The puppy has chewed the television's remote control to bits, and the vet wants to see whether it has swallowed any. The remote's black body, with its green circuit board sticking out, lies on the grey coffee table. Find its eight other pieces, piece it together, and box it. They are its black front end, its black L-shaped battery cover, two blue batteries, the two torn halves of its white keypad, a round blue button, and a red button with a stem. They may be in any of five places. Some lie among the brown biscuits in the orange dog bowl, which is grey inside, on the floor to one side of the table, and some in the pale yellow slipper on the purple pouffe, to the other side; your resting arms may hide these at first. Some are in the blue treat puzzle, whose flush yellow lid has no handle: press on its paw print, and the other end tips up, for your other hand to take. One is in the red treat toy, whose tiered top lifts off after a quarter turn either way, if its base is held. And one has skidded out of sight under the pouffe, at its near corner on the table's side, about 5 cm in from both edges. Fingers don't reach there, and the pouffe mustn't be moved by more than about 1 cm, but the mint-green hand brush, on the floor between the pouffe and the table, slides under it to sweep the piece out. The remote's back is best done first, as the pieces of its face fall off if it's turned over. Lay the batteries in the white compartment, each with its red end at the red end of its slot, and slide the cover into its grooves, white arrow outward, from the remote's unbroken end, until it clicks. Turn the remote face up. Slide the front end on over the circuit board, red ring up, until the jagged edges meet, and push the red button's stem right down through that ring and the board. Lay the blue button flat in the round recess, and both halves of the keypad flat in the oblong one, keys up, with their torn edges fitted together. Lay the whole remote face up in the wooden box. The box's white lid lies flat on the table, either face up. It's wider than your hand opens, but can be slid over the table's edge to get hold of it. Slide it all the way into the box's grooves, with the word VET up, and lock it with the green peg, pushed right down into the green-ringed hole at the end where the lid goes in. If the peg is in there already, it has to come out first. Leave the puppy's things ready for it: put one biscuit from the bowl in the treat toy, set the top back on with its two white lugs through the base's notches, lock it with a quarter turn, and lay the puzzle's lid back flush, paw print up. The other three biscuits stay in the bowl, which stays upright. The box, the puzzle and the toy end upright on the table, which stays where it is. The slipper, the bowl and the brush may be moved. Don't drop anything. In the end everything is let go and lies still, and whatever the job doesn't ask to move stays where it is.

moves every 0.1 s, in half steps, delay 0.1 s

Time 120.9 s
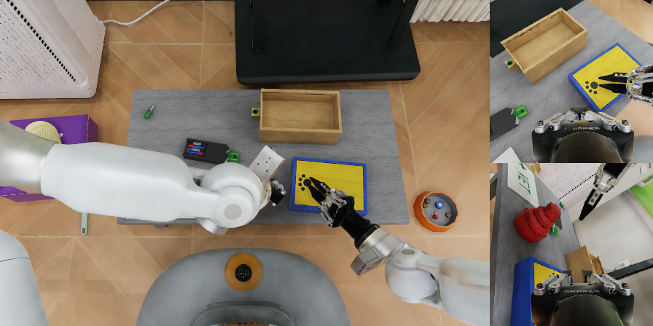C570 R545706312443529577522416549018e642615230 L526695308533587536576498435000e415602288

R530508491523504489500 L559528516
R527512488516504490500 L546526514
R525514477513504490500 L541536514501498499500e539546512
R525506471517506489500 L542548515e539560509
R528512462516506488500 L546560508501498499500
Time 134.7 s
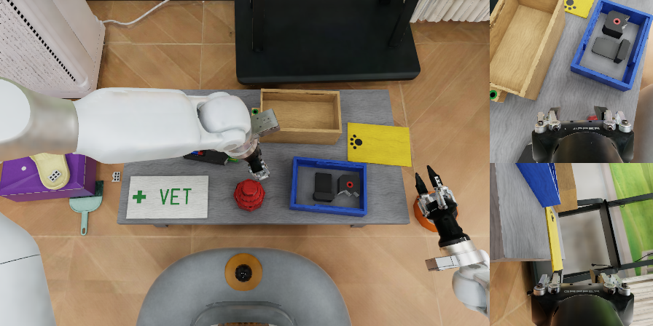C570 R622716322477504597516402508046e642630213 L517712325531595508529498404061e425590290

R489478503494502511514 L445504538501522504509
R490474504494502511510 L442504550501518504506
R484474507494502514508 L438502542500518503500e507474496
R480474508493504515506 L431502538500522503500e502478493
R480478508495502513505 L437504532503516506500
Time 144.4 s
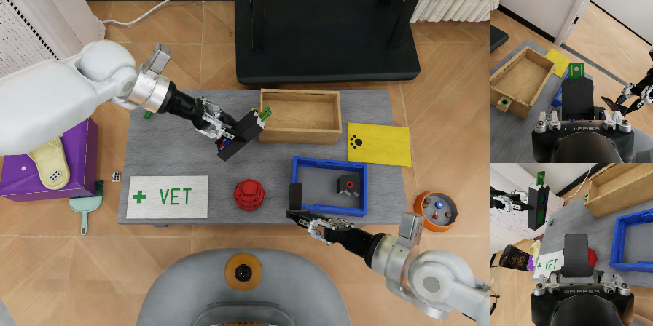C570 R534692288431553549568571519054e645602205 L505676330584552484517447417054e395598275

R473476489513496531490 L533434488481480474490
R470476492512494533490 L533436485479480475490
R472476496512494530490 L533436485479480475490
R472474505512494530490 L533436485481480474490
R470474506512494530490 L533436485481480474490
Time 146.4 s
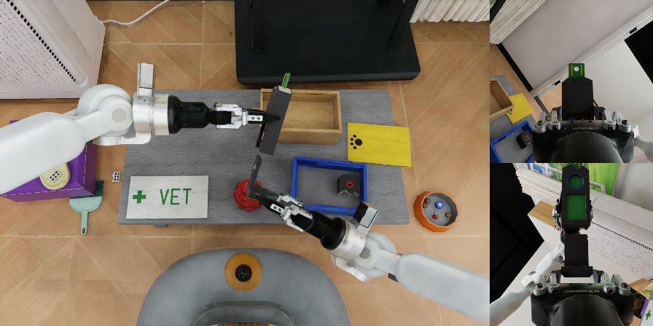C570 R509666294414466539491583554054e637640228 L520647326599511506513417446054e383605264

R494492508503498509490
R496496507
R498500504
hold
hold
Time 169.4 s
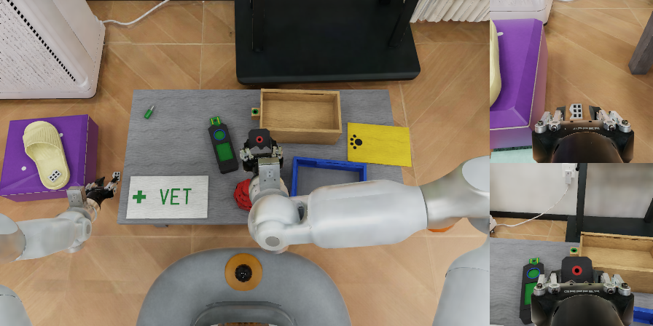C570 R514703339496558582600497508054e603630281 L389785338500570571600498502042e391644261

R449492548501496499490
R452492551499496499490
R455496557496496498490
R452490565497496500490
R474492542
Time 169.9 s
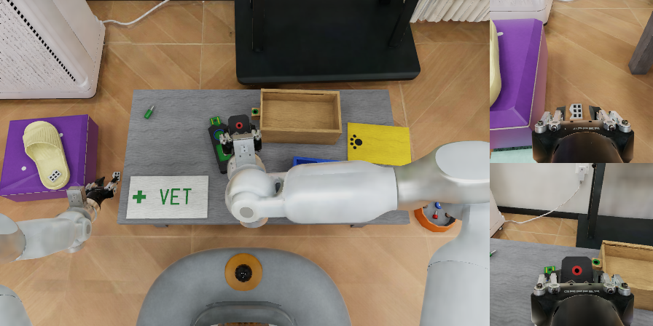C570 R501703350492561579599496513054e593630286 L389785338500570571600498502042e391644261

R475492543499498499490
R463498551496494498490
R454492568496496501490
R476494545
R476496545497498500490
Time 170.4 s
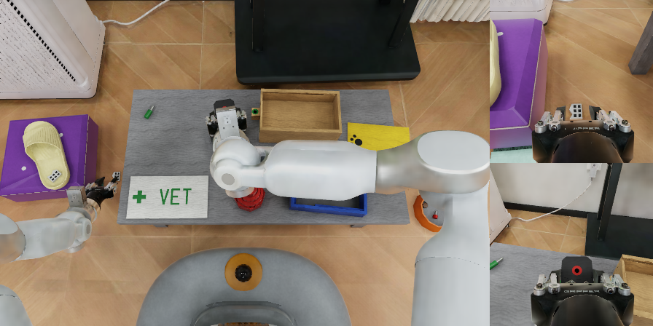C570 R492703361490564576599496517054e585629290 L389785338500570571600498502042e391644261

R463506551493494498490
R460502563494496497490e454512510
R466514560492496497490e455520507
R465532553489496500490
R479548539486496500490
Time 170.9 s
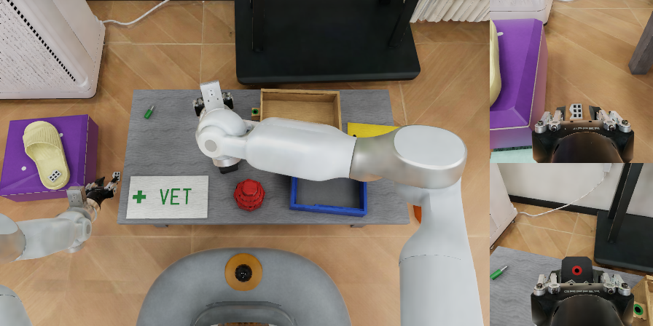C570 R482706373487570570597496523054e576631292 L389785338500570571600498502042e391644261

R491552525487496498490
R501536516493500498490
R500534506494500500490e492524494
R499534501493498501490e493526493
R503534500493498501490
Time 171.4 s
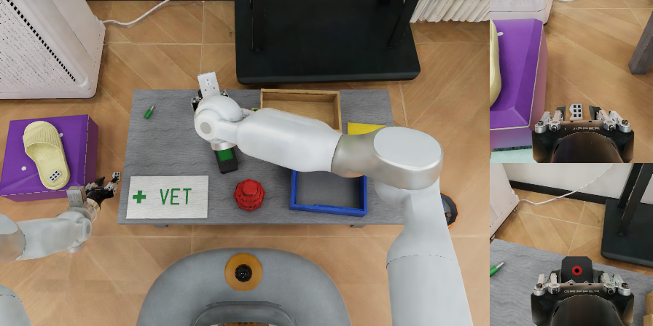C570 R480717377485576563596498526054e570634292 L389785338500570571600498502042e391644261

R503524503496498498490
R500520503496498498490
R499518501
R501516501
R501518501497500500490
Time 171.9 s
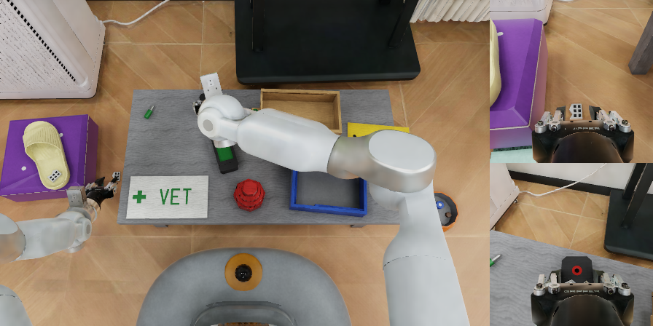C570 R480722377484578560596499528054e569636291 L389785338500570571600498502042e391644261

R501516501
R501512501497500500490
R500508500
hold
hold
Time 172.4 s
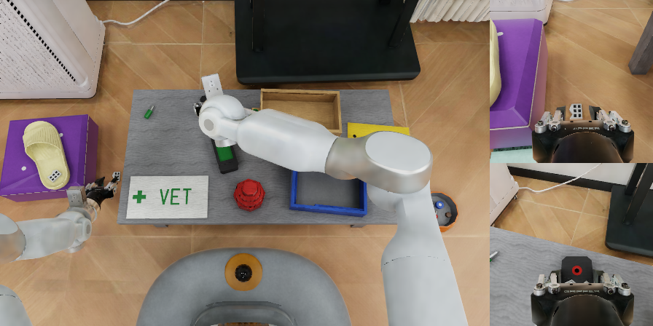C570 R480725377483579558596499528054e568637291 L389785338500570571600498502042e391644261

hold
R502508493
R503512483
R503508486
R502502496
R504500490
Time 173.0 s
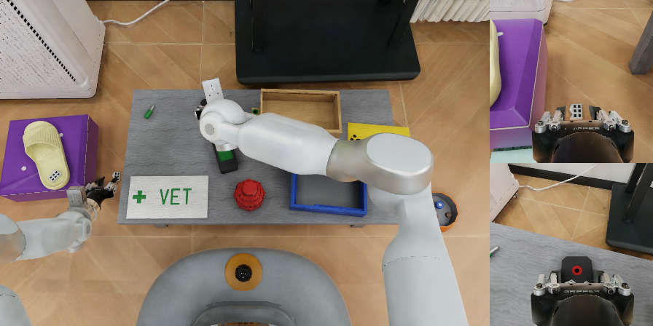C570 R480726375483580558596499528054e569638291 L389785338500570571600498502042e391644261

R508500482
R508502476
R506502475
R508500473
R508500473
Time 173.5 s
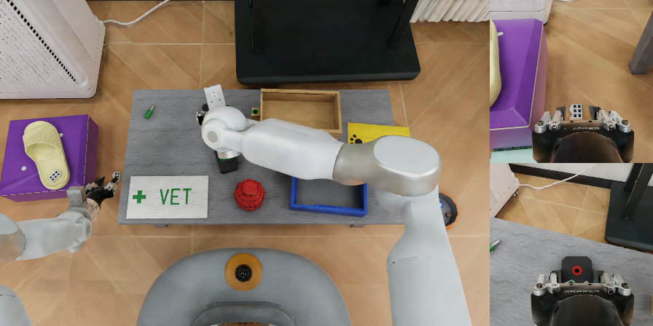C570 R482726370484579558596499528054e572639290 L389785338500570571600498502042e391644261

R506500478e516514490
R502500487e509516492
R502502490
R505500487
R505500485
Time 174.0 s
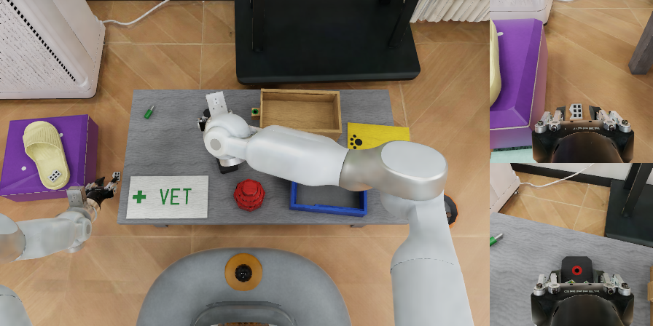C570 R483726366483579558596499528054e575641289 L389785338500570571600498502042e391644261

R505500485
R503500486
R503500494
R500502497
hold
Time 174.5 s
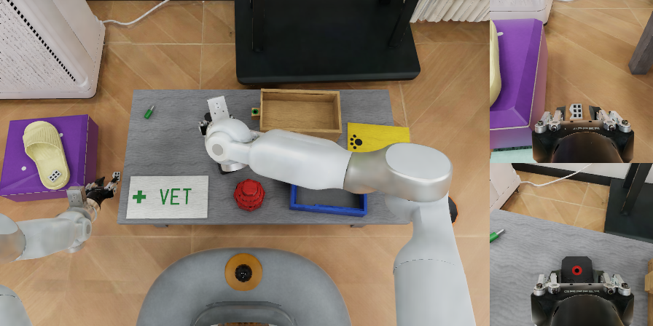C570 R484726364483579558596499528054e577641288 L389785338500570571600498502042e391644261

hold
R501500499500500500514 L498522510
R501500499500500500513 L497538517
R501500499500500500511 L498534513
L493528510
L494526511
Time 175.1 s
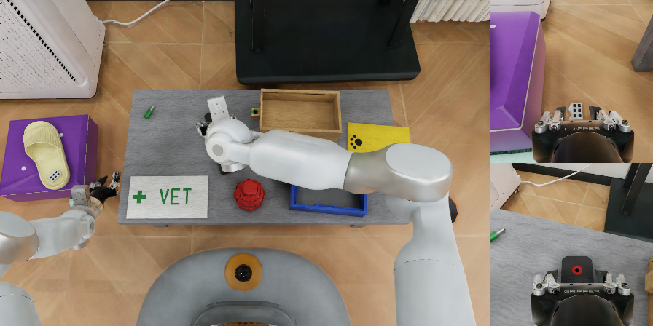C570 R484726364483580558596499528065e577641288 L389791341500570571600498502042e395650260

L497526508
L496516507
L496514504
L498514504
L500516503
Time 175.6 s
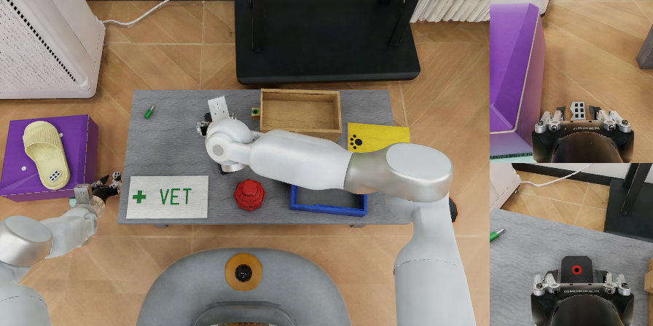C570 R484726364483580558596499528065e577641288 L388796343500570572600498502042e400657259

L498516504
L497514506
L497510503
L497504500499500501460
L499502499499500501460
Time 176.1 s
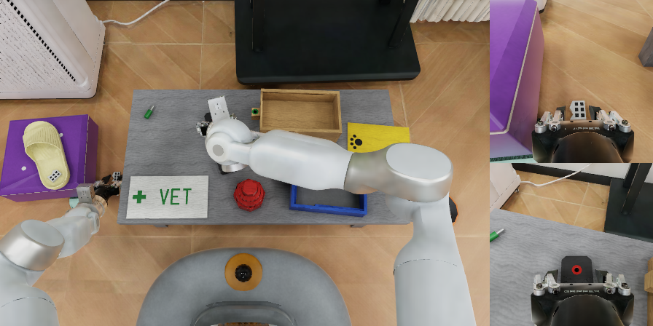C570 R484726364483580558596499528065e577641288 L388799344500570571600498502036e403661258

L501500499500500500470e493502493
L501500499500500500473e495502491
L494502497500496500473
L497502497500498500473
hold
